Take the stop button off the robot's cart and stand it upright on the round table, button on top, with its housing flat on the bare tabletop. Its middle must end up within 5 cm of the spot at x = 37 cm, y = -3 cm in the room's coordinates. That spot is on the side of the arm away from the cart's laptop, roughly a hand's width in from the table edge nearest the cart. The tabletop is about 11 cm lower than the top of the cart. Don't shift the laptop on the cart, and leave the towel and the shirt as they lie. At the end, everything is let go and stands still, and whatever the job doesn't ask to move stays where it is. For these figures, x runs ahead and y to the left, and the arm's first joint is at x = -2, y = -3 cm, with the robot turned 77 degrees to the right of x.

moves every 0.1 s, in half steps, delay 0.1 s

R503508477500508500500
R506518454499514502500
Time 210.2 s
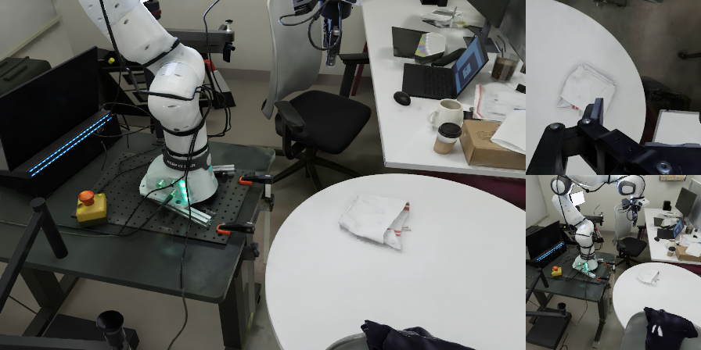C541 R541625503497599512501488599085e423553487

R508530418498526503500
R512540390498534503500
R509548365498544503500
R504554348496550505500
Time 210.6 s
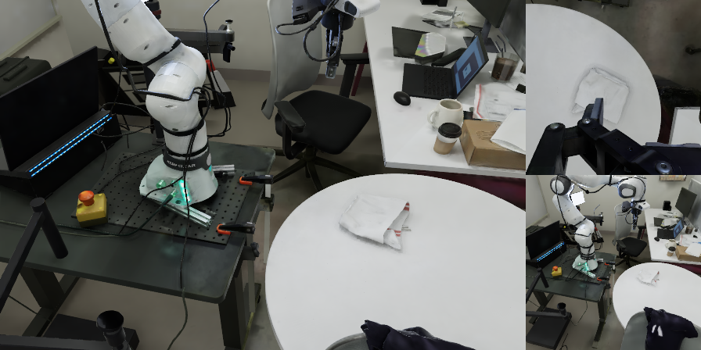C541 R541630489496599512515488598085e424552488

R492556341496552505500
R483556340495554506500
R471554343495554506500
R462552344496554505500
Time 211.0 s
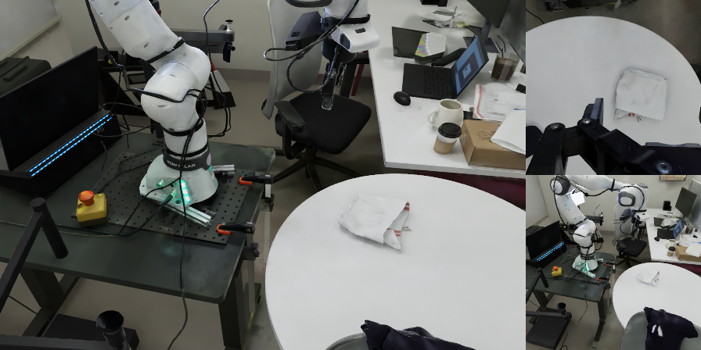C541 R539638465496599512541490591085e427551489

R450550347496554505500
R440548349498554506500
R428548355498554506500
R422548360498554506500
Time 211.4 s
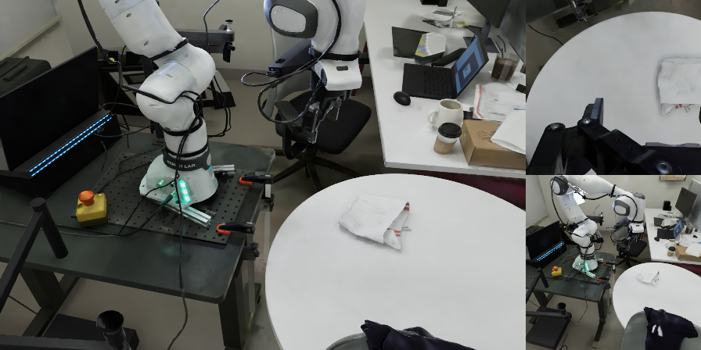C541 R530645441496599514564492577085e429551489

R411548367498554506500
R402546372499552507500
R393546381499552507500
R386544386499554507500
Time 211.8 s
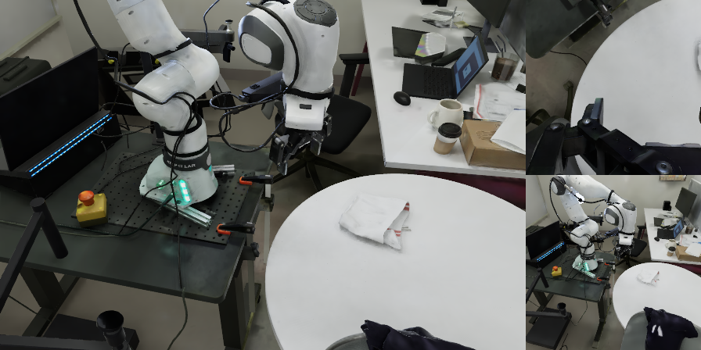C541 R515651422497599516582493557085e431550489

R376544395499554507500
R370544403499554507500
R361542414499554507500
R357542424501554506500
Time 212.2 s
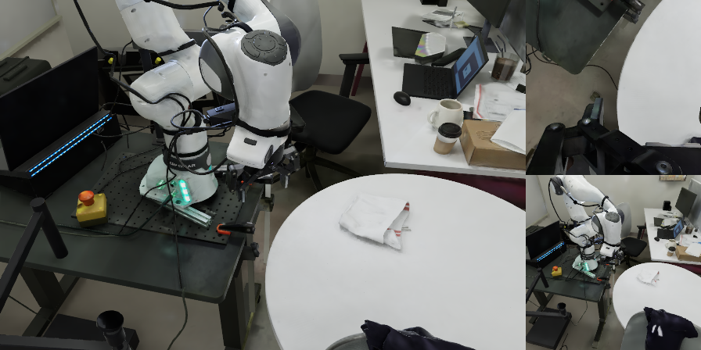C541 R495657407498598518594496533085e432550489

R352542435502554507500
R348542445502554507500
R345542458502554507500
R342542468502552507500
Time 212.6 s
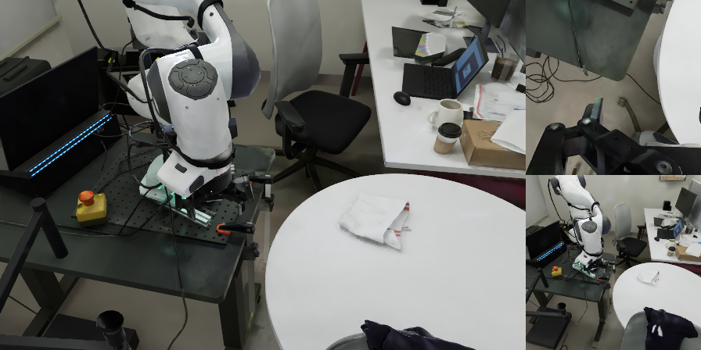C541 R471663398501598520600497507085e432550489

R340542481501552506500
R339540491501554506500
R338540506500554503500
R340540517500554503500
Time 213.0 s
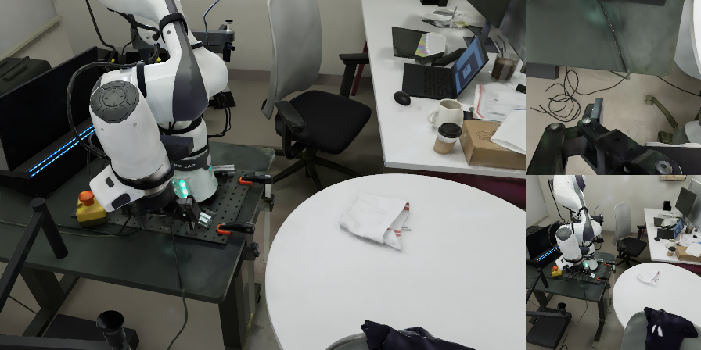C541 R446668396505598521598499480085e431550491

R341540531498554503500
R344540540498554503500
R350540555498554503500
R354538566498554503500
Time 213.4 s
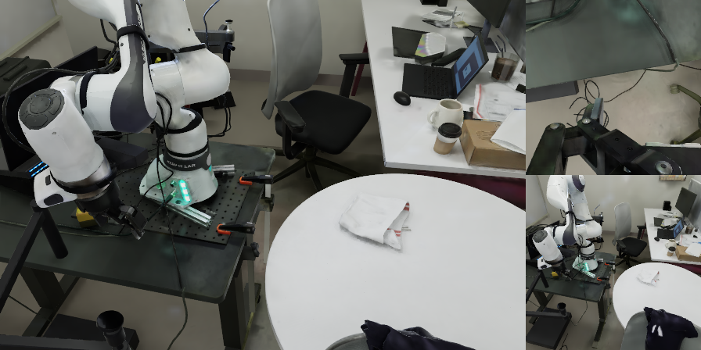C541 R425673401510597520591499458085e430551493

R364538579498554503500
R370538589498554503500
R381538600498554503500
R389538609496554502500
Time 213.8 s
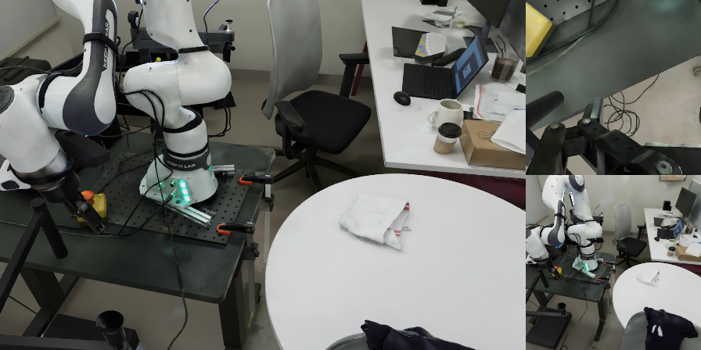C541 R400680416515597517574501432085e431552499

R402538619496554502500
R413538625496554502500
R429540633496554502500
R440542638496554502500
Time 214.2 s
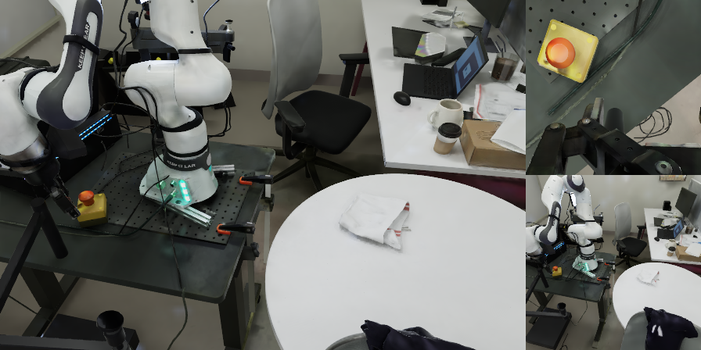C541 R384686436519597513553501415085e433553504

R460540623496548502500
R475538607496542502500
R489530575496532502500
R498524554498524503500
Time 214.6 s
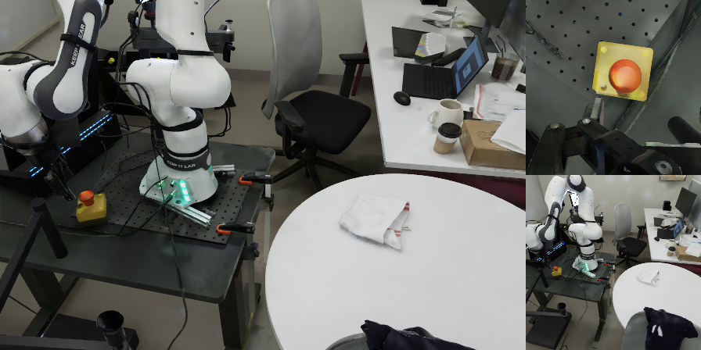C541 R378691454521597508533501406085e436554509

R502514527498514503500
R503508510498508503500
R502504501498506503500
R500504500498504503500
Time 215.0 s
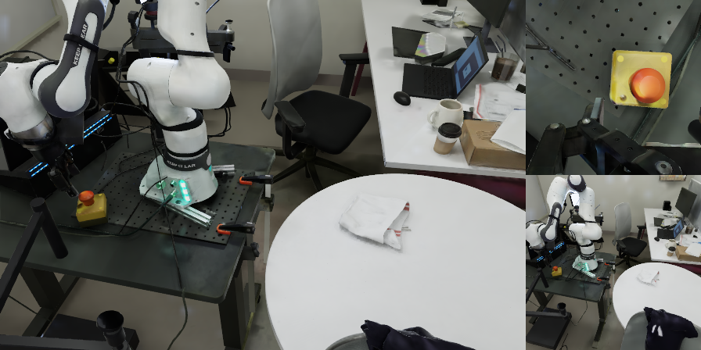C541 R378693458522597507529500404085e438554511

R500502500498504503500
R500502500498504503500
hold
hold
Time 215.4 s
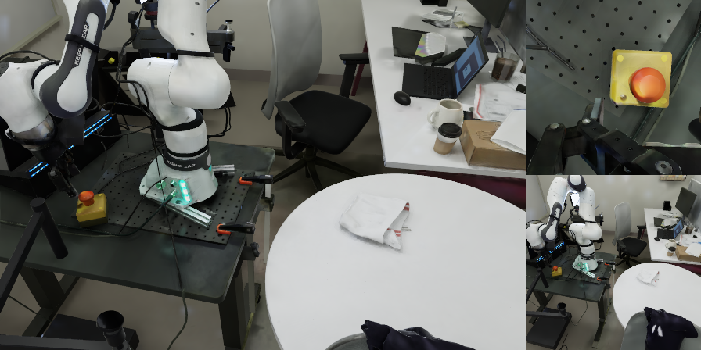C541 R378693458521598506528500404085e438554511

hold
hold
hold
hold
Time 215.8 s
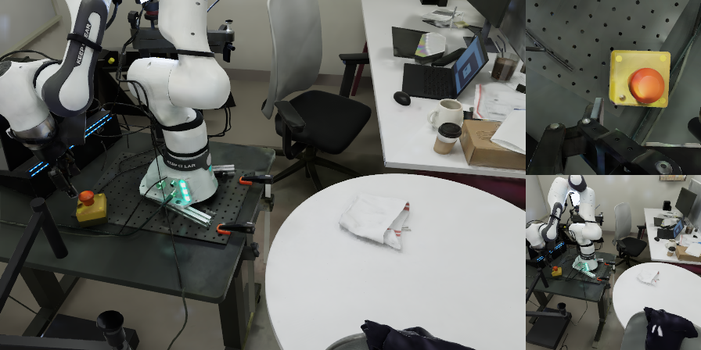C541 R378693458521598505527499404085e438554513

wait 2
R503518502
R506536505
R509554507502502501500
R510566510
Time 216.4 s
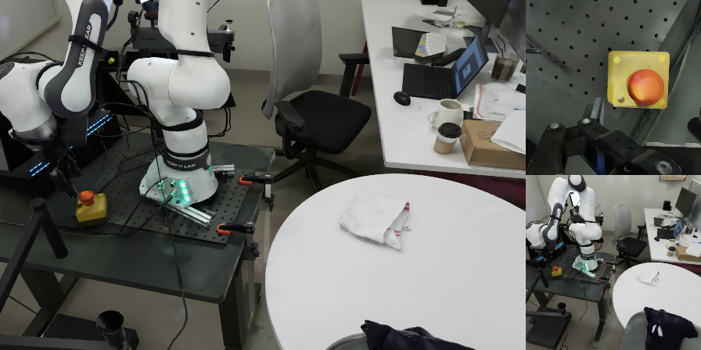C541 R379696458520598503525497403085e437554511

R509570512506498499500
R507572513508496499500
R503566512508496499500
R498560516510494500500
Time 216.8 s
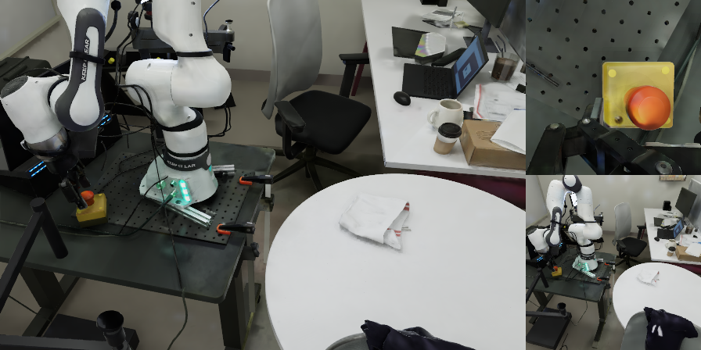C541 R383706457522598500522495403085e431553502

R492548519510494503500
R486538522511492506500e473496398
R500500500500500500500
R500500500500500500500
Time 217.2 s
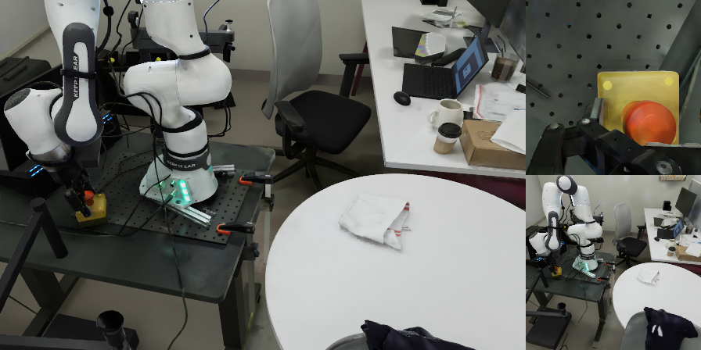C541 R384710457523597502522497402085e427552493

R500492500
R498492499
R496492499e506500512
R498494499
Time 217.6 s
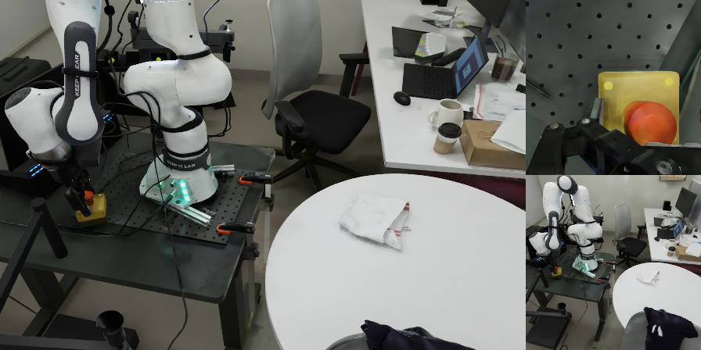C541 R384710457523597502522496402085e427552493

R500494497
R501494498
R500496500
R502496501
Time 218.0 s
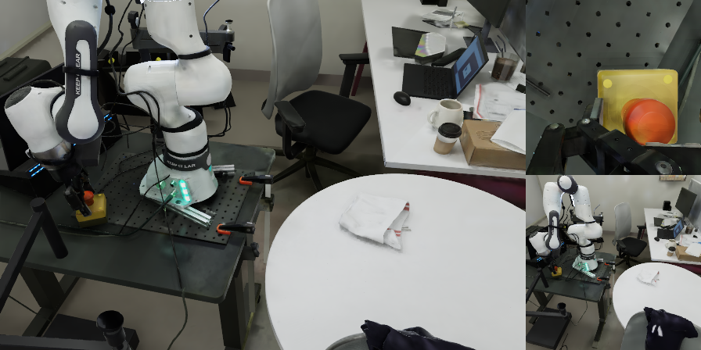C541 R384709457522597501522496402085e428552494

hold
hold
R497498500
R494498501
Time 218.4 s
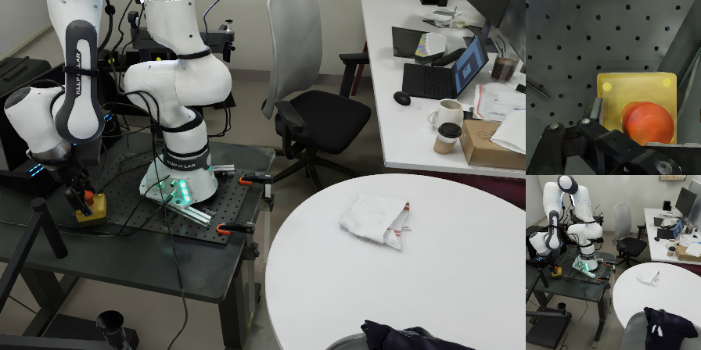C541 R385709457523597502522496403085e428552495

R494498501
R496498499
hold
hold
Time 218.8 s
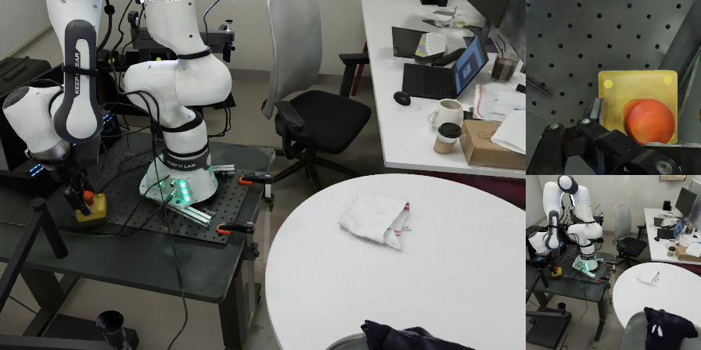C541 R384709457523597502522497402085e428552495

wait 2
R500494500501498498500
R496488502502498497500
R492486504503498492500
R485486506505498491500
